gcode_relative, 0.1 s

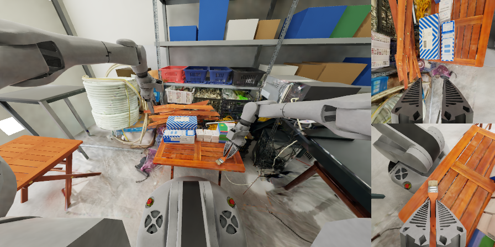R 348 -239 31, -18 29 -94, 85 52 0, 15. L 559 252 286, 36 1 -93, -93 2 -36, 70. Base. Camera -123 27 600, 83 0 -55, 0 -100 0

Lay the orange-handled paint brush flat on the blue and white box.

T1 G91 G1 X3.6 Y0.7 Z13.0 A0.1 B-0.5 C0.0 S8.6
T2 G91 G1 X0.0 Y0.0 Z0.0 A0.0 B0.0 C0.0 S70.0
